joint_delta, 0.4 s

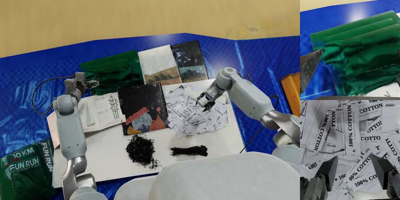R joints -28 46 -23 68 -22 20 -74, 415 -280 111, -15 24 -96, 84 55 0, 53. L joints 49 -70 -38 -71 -1 30 32, 660 337 222, 78 -22 -58, -25 -97 3, 101. Camera 103 66 1190, 35 -5 -94, -14 -99 0

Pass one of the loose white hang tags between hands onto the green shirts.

R507527449443491522553499
